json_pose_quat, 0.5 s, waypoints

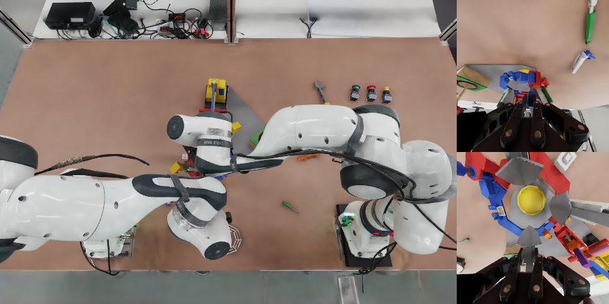R 288 38 154, 23 -38 -90, 83 55 -2, 26. L 127 116 163, 68 18 -71, -28 96 -2, 13. Camera -83 20 1058, 34 0 -94, 0 -100 0
{"right": {"position": [0.288, 0.038, 0.154], "rotation": [0.195, 0.459, 0.859, -0.118], "gripper": 0.026}, "left": {"position": [0.127, 0.116, 0.163], "rotation": [0.375, -0.133, 0.916, 0.042], "gripper": 0.013}}

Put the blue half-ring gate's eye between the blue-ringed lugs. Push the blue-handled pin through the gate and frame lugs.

{"right": {"position": [0.289, 0.038, 0.154], "gripper": 0.000}, "left": {"position": [0.128, 0.116, 0.148], "rotation": [0.380, -0.132, 0.915, 0.045], "gripper": 0.000}}
